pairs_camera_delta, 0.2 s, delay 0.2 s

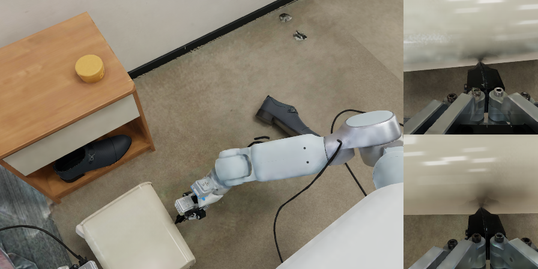R -80 279 1065, -56 64 52, -54 -76 36, 0. L -287 407 989, 38 14 91, 57 74 -35, 0. Camera 1202, 0 -45 -89

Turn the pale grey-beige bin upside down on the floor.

R: position x=-23 y=+4 z=-27 rotation rx=-13.2 ry=+4.1 rz=-2.7 | L: position x=+15 y=-18 z=-6 rotation rx=-9.8 ry=+9.6 rz=-4.7
